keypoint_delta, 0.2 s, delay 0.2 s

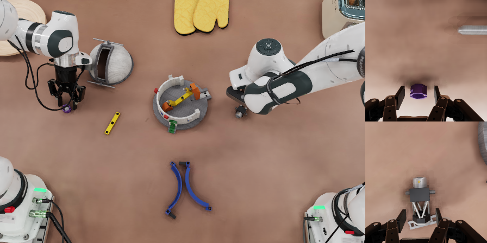R 246 1069 522, 0 100 -1, -82 1 57, 58. L -449 1075 513, -15 79 -59, 97 0 -25, 58. Camera 1090, 0 92 38, 100 0 0

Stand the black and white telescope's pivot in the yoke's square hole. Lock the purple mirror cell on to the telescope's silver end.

R500500500503500498496500503 L497498495505499499496500503
